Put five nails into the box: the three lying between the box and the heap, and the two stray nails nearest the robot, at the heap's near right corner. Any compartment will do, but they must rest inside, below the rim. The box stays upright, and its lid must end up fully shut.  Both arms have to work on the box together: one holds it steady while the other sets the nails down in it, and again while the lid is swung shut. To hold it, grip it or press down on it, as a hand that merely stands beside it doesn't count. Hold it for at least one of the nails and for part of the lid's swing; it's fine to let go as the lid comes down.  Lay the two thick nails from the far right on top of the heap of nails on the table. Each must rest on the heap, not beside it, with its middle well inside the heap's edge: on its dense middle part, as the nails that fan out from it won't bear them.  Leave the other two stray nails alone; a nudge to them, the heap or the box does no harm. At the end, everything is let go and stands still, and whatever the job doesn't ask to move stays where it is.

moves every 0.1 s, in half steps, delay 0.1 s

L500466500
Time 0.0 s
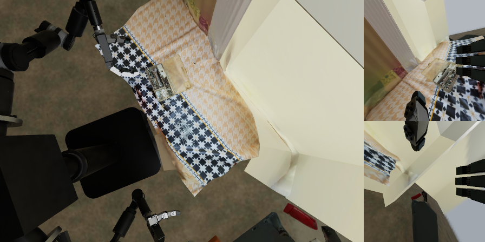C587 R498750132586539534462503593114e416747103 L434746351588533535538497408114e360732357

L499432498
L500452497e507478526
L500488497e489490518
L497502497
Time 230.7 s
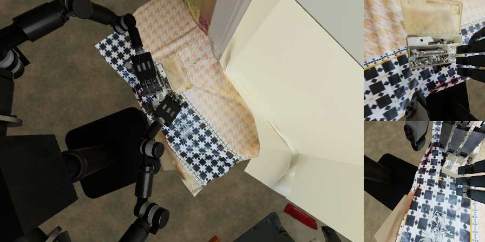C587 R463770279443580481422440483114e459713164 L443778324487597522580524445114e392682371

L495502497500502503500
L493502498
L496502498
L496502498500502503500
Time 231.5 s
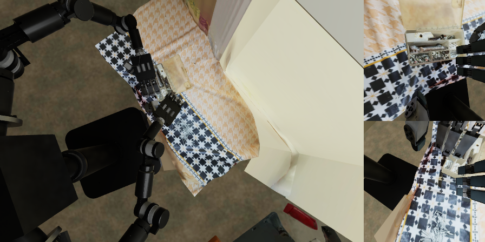C587 R463770279443580481422440483114e459713164 L441779323484596522578526443114e393683370

L496500498
L495500497500502503500
L496502498e510496494
L496502498
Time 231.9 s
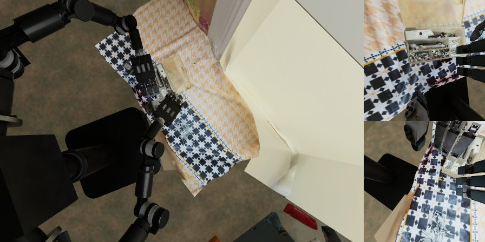C587 R463770279443580481422440483114e459713164 L440779323482596523577528443114e393682370

hold
hold
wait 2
L505502496501502502500
L508502493
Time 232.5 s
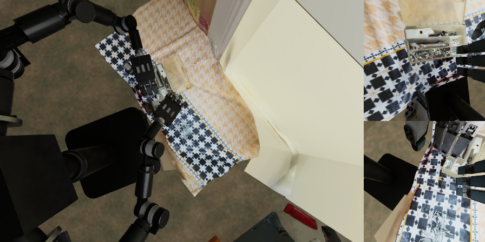C587 R463770279443580481422440483114e459713164 L440779322482596523576529442114e395682369

L506502495
L503506497
L502508499
L498508501
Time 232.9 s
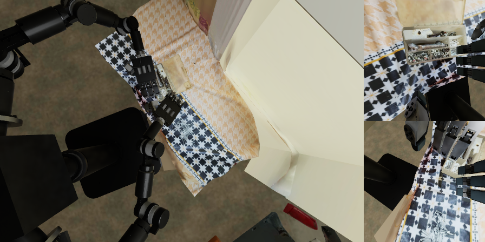C587 R463770279443580481422440483114e459713164 L440780322482595524576529442114e396683368

L500508500
L499508498
L499506498
L500504500
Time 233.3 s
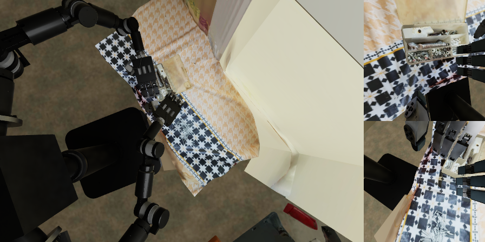C587 R463770279443580481422440483114e459713164 L440782322482595524576529442114e396684367

L500504500
L500506500
L500506500
L500504500
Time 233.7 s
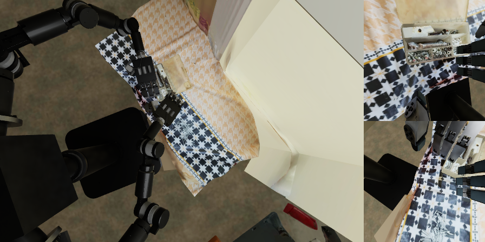C587 R463770279443580481422440483114e459713164 L440783322482595524576529442114e396686366

L498504501
L498506501
L500504500
L500504500
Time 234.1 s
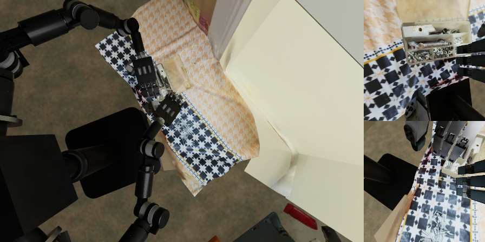C587 R463770279443580481422440483114e459713164 L440784322482595524576529442114e396686366

L500506500
L498506501
L498504501
hold
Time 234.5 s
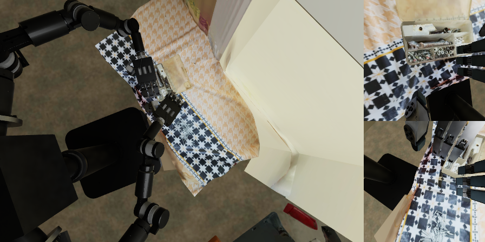C587 R463770279443580481422440483114e459713164 L440785322482595524576529442114e396687366

hold
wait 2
L500502500
L502504499503498500500
L500504500
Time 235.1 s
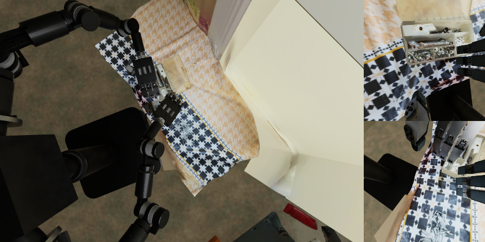C587 R463770279443580481422440483114e459713164 L440785322482595524576529442114e396688366

L498502504
L497500505
L497500505
L498500504
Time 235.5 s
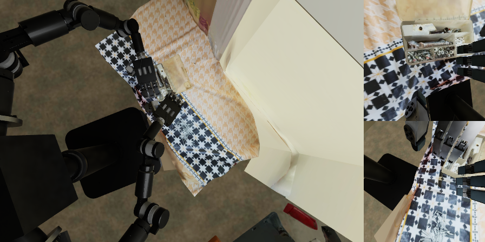C587 R463770279443580481422440483114e459713164 L440785322482595524577529443114e396687366

L500500503
L498498504
L498498504
L498498504
